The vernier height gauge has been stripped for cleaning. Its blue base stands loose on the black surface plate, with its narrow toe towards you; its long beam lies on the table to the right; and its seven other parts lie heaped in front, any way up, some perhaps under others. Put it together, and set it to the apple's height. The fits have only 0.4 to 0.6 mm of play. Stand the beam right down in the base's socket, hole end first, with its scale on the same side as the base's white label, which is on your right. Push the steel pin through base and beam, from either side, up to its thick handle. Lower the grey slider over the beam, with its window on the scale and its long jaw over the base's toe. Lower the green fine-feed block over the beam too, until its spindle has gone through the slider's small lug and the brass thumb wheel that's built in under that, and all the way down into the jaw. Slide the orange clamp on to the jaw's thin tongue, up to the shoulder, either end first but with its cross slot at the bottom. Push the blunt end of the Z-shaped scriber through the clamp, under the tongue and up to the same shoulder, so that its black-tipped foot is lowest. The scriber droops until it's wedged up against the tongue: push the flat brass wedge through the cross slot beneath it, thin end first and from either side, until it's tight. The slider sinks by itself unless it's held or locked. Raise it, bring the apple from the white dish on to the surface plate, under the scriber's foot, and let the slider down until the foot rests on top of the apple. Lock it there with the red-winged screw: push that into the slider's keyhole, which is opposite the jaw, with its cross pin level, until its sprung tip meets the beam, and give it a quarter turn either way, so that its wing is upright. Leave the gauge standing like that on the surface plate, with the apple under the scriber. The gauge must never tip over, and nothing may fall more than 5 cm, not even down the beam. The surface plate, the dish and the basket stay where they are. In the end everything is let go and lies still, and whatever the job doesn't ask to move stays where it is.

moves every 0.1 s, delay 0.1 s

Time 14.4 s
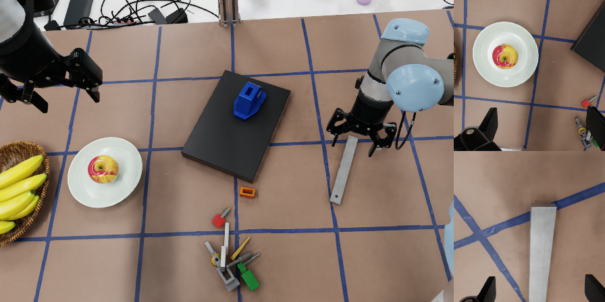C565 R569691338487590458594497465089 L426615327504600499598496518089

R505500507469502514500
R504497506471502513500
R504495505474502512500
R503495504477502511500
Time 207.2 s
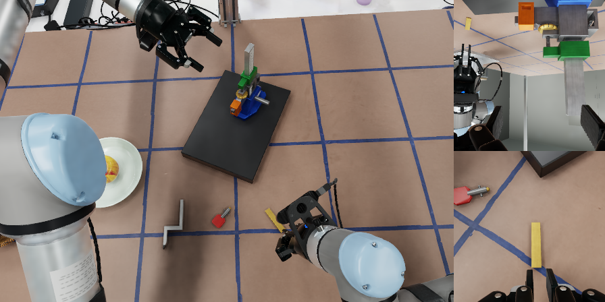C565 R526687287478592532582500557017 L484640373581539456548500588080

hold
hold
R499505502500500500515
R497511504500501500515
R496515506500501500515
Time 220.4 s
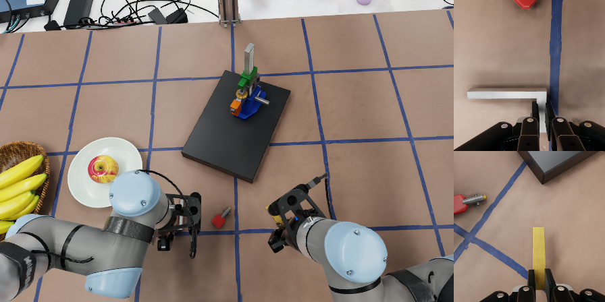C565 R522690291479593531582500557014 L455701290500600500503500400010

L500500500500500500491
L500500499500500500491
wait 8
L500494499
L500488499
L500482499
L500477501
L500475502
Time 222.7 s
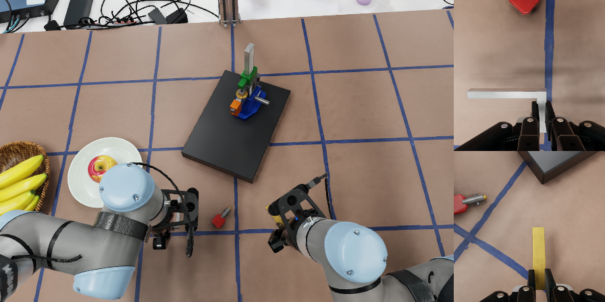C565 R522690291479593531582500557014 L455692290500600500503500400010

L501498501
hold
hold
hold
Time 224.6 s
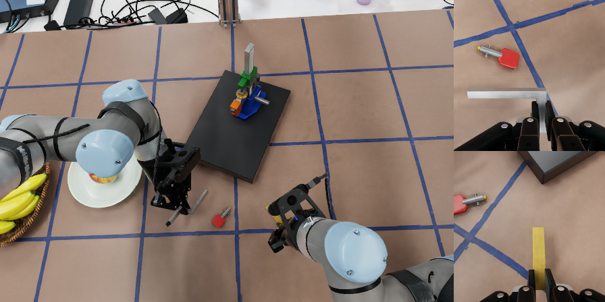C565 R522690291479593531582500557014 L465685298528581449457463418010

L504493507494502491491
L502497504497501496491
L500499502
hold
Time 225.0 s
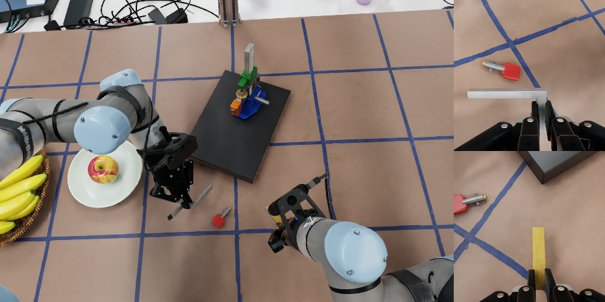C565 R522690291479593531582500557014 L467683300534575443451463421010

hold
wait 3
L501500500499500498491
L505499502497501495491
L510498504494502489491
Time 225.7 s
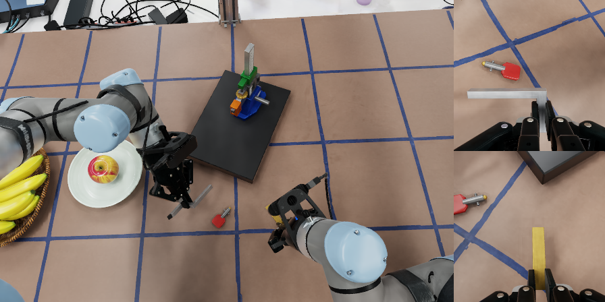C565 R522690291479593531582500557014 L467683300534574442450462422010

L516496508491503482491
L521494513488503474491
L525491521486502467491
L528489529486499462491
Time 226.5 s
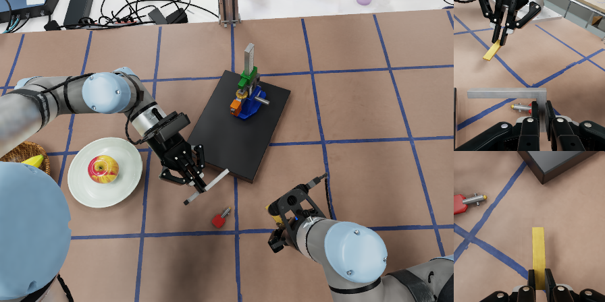C565 R522690291479593531582500557014 L478679312564536432435479427010

L518499567494481463491
L513503567496479468491
L509506562498480474491
L505508553499482480491
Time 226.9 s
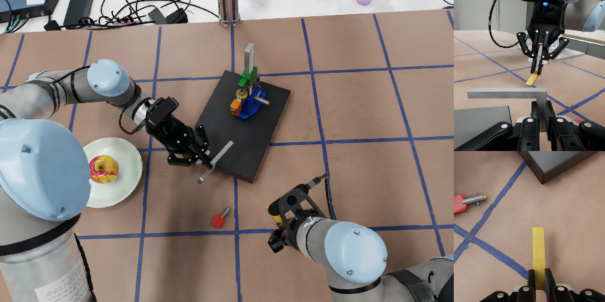C565 R522690291479593531582500557014 L482678326580513441441493419010

L503508540499486486491
L501506526499491492491
L500504515500495496491
L500502508500497498491
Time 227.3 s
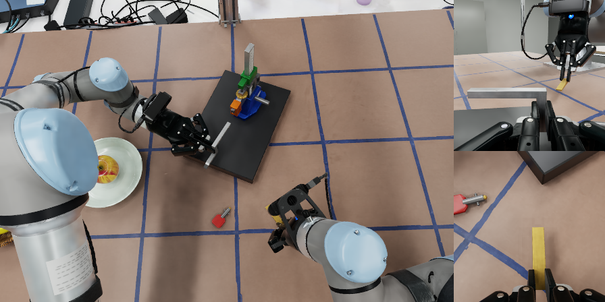C565 R522690291479593531582500557014 L482680336587501452452500413010

L500501503
hold
hold
hold
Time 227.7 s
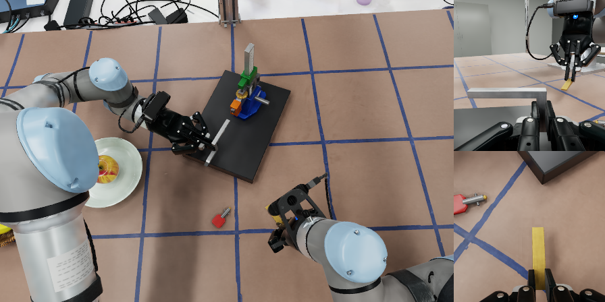C565 R522690291479593531582500557014 L482680338588500453453501412010

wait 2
L502500502
L503500505
L504500508
L505500509
L505500509
L505500509
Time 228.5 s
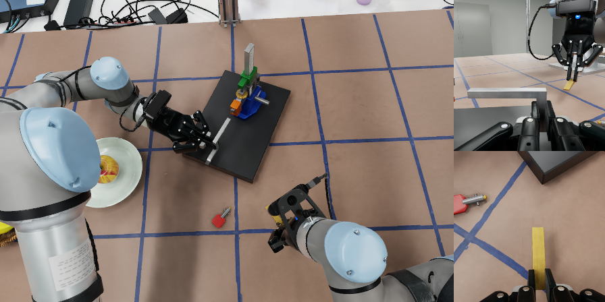C565 R522690291479593531582500557014 L483681339589500453453500411010

L505500508
L505500507
L504500506
L503499505
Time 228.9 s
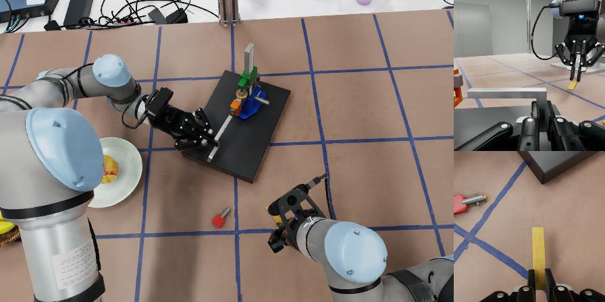C565 R522690291479593531582500557014 L484681341589500453453500411010

L503499504
L503499504
L503500504
L502500504
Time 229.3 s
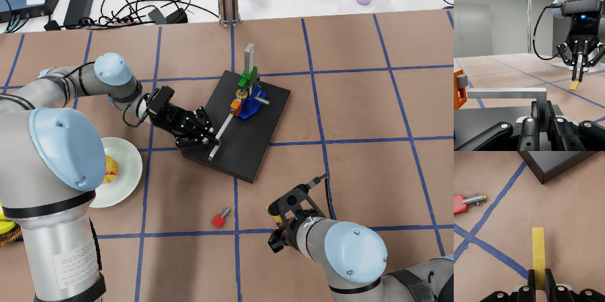C565 R522690291479593531582500557014 L484680342589500453453500411010

L502500503
L502500503
L502500503
L502500503
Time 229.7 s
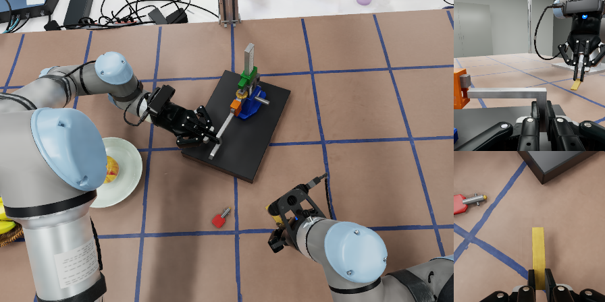C565 R522690291479593531582500557014 L485681343589500453453500411010

L502500503
L502500503
L502500503
L502500503
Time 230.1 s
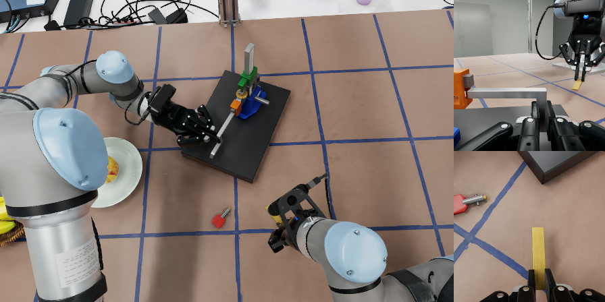C565 R522690291479593531582500557014 L485681343588500453453500412010

L502499503
L502499503
L502499502
L501500502
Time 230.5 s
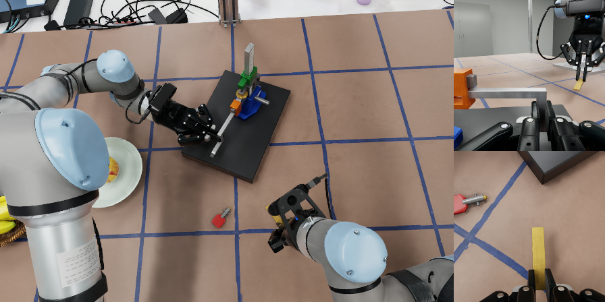C565 R522690291479593531582500557014 L486681344588500453453500412010

L501500502
L501500502
hold
hold
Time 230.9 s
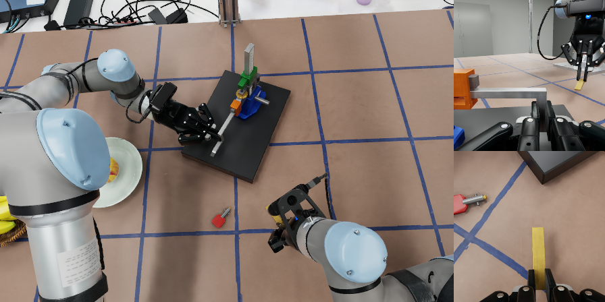C565 R522690291479593531582500557014 L486680344588500453453500412010

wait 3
L501500502
L502500503
L503500504
L503500505
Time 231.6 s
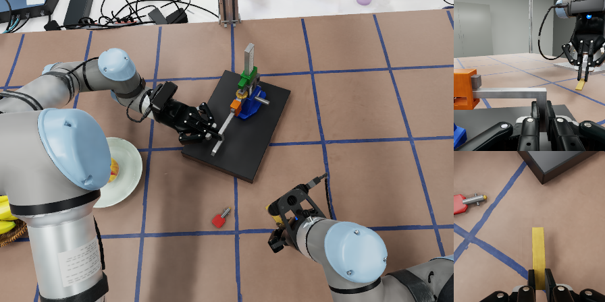C565 R522690291479593531582500557014 L486680345588500453453500412010

L503500504
L502500504
L502500504
L502500504
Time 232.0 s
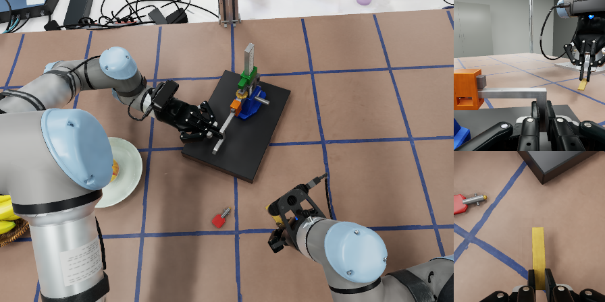C565 R522690291479593531582500557014 L487680346588500453453500412010

L502500504
L502500504
L502500504
L502500504
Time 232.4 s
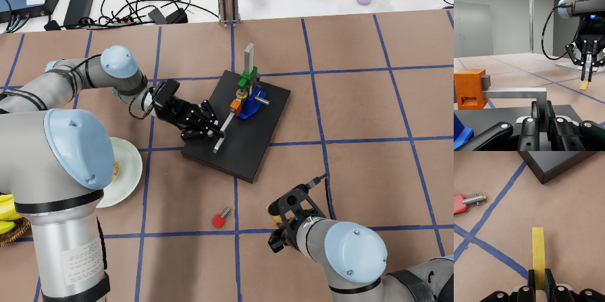C565 R522690291479593531582500557014 L487680347588500453453500412010

L502500503
L501500503
L501500502
L501500502
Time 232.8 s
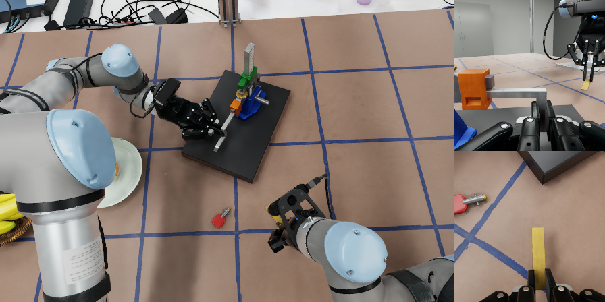C565 R522690291479593531582500557014 L488680348588500453453500412010

L502500503
L502500503
L502500503
L501500502
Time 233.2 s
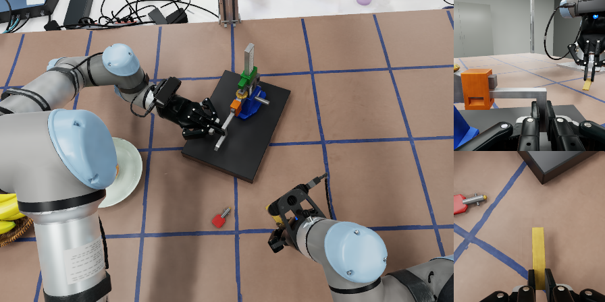C565 R522690291479593531582500557014 L488680349588500453453500412010

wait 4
L500499500
L500498500
L500497500
L500497500
L500498500
L500498501
L500498501
L500498501
hold
hold
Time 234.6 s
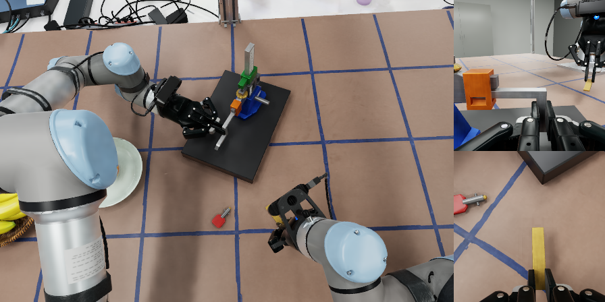C565 R522690291479593531582500557014 L488680349588500453453500412010

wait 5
R498498507500499501490
R493494525500495501490
R486489552501489502490
R481482582501482503490
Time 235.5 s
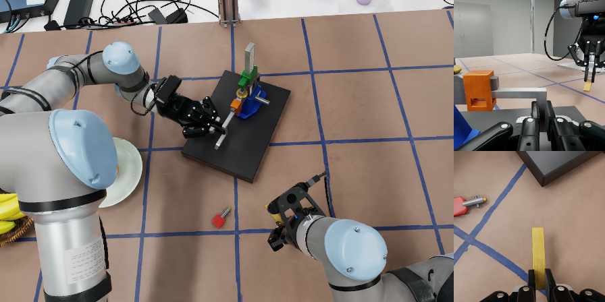C565 R522689293478592531582500558014 L488680349588500453453500412010

R478477609503476504490
R480473628504472505490
R486479604504477505490
R491478607505477505490
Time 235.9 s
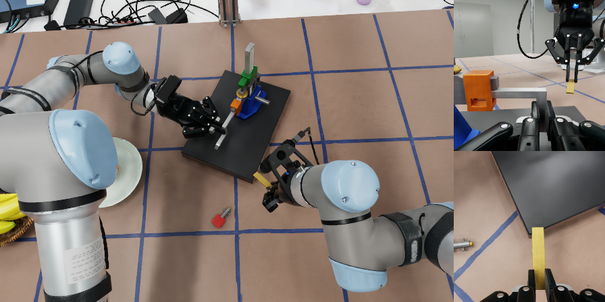C565 R516684320468591527568501573014 L488680349588500453453500412010

R496479603506478506490
R500480598506480505490
R502484581505483505490
R503489556504489503490
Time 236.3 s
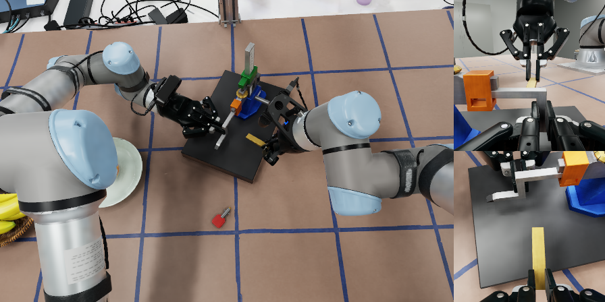C565 R514679341461588525556501583014 L488680349588500453453500412010

R502494534502493502490
R502497518501496501490
R501499509
R501499504
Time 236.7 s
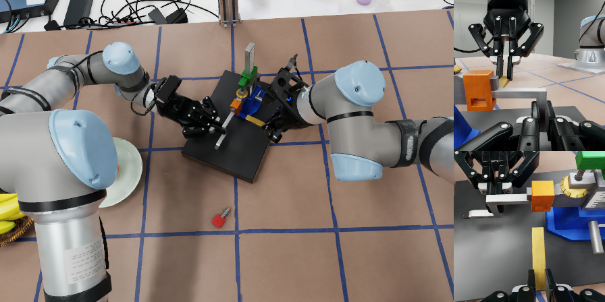C565 R515677351457587524549500587014 L488680349588500453453500412010

hold
hold
hold
hold
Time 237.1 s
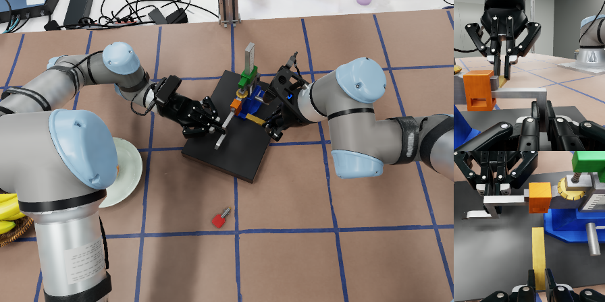C565 R515677352457587524548500588014 L488680349588500453453500412010

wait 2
R497500501
R495500503
R493499504
R492499505
R492498505
R492498505
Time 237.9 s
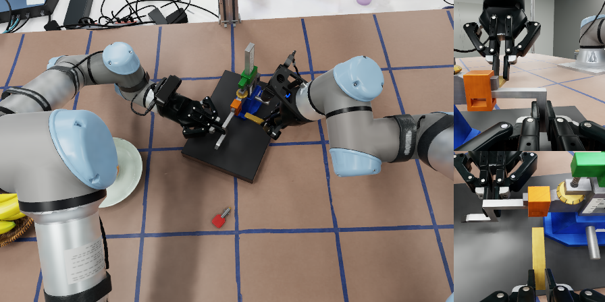C565 R514677353457587524549500587014 L488680349588500453453500412010

R493499505
R493499504
R495499503
R496500502
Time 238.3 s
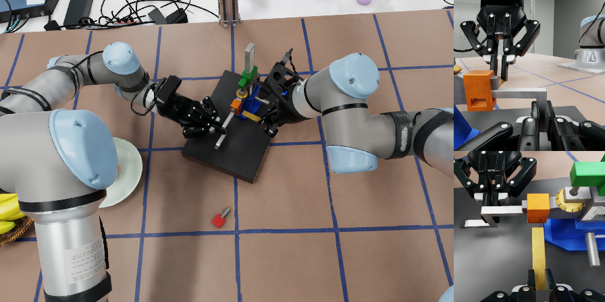C565 R512677354457587524549500587014 L488680349588500453453500412010

R496500502
R497500502
R497500502
R497500501
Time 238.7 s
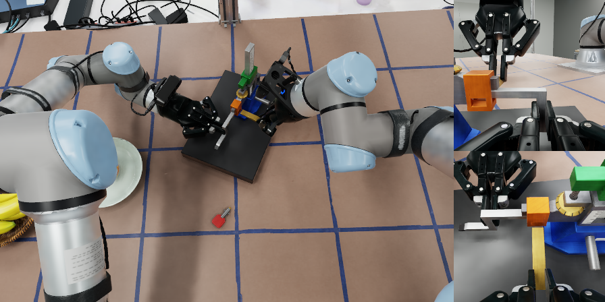C565 R511676355457587524549500587014 L488680349588500453453500412010

R498500500
R498500500
R498500500
R497500501
R497500501
R497500501
